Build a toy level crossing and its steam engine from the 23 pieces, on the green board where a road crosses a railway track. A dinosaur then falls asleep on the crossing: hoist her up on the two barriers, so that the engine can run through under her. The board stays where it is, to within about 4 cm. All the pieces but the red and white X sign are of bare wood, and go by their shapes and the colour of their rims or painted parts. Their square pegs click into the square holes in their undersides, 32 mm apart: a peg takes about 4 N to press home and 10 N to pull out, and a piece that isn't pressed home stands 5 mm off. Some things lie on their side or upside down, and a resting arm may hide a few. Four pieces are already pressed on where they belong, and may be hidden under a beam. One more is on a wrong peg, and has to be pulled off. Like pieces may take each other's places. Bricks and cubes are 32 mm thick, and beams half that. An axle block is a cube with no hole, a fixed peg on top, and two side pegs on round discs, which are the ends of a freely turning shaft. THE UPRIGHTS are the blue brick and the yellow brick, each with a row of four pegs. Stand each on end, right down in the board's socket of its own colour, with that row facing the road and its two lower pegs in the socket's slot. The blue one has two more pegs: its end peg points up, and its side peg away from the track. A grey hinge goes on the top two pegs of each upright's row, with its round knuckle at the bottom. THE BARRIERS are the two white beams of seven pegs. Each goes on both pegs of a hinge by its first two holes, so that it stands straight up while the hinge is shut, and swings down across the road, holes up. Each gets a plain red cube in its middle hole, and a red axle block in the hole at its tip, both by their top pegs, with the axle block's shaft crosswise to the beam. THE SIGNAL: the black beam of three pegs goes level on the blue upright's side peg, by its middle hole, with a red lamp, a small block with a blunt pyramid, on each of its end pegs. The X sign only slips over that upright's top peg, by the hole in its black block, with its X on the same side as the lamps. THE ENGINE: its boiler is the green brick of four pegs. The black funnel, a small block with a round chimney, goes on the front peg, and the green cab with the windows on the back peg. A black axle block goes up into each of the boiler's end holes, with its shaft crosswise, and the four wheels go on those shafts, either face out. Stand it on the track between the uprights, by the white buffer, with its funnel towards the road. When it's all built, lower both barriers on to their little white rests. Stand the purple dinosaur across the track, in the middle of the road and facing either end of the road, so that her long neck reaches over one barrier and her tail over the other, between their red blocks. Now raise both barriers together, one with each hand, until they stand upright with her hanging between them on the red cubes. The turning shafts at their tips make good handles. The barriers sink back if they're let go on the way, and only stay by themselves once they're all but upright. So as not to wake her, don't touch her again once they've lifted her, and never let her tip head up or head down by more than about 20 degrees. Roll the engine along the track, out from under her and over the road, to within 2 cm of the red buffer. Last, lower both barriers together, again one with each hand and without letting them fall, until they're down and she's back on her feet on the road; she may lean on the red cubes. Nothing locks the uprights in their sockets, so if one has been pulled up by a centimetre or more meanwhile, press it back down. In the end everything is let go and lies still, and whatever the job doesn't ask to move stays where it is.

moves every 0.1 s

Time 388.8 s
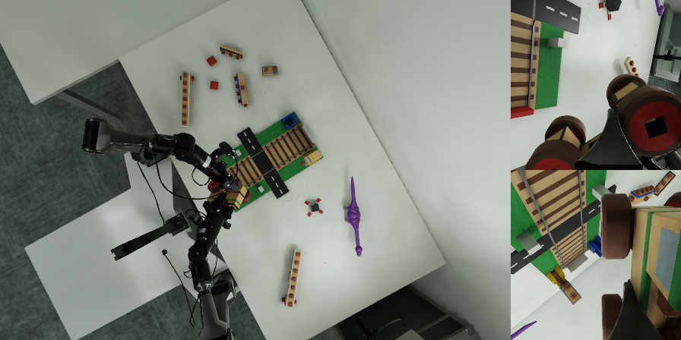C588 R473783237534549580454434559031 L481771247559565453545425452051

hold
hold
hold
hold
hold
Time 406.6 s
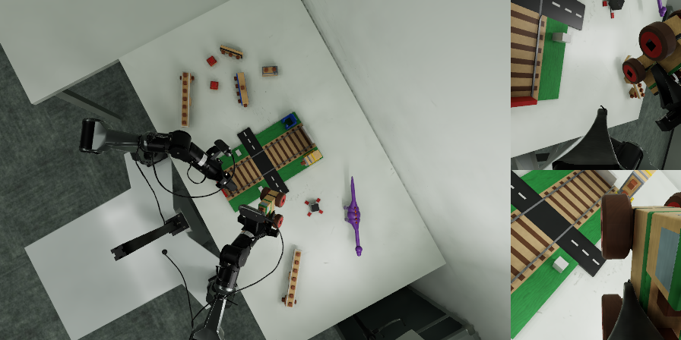C588 R511779225548572550588462469031 L478768248558566453548425454067

R501501503503505505490
R503503506506510511490
R504505509508514515490
R503506510508515517490
R502507511508515517490
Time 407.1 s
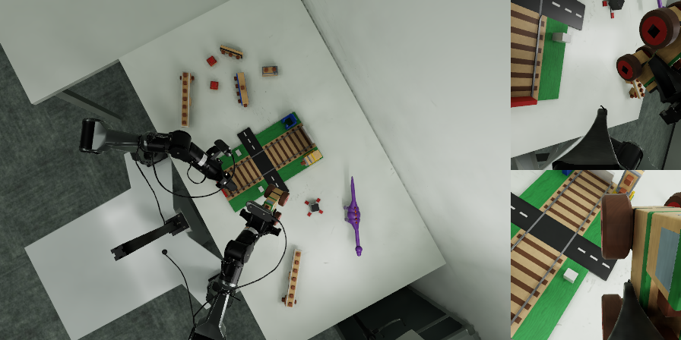C588 R512780228544576549586480453031 L478768248558566453548425454067

R502507512508516517490
R502508512508516517490
R501508513507516517490
R500509514507515518490
R500509515507515518490
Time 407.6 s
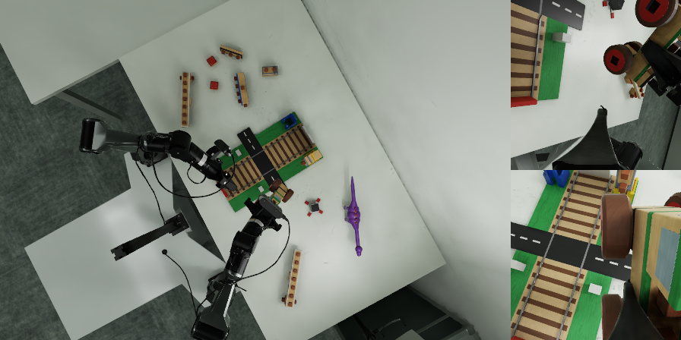C588 R513783234536580547575505434031 L478768248558566453548425454067

R499509515507515518490 L500494498502502496500
R498509516507515518490 L500489497503505492500
R498509516506515518490 L504487493505508487500
R497510517506515518490 L508487491507509482500
R497510517505515517490 L512490489509509479488
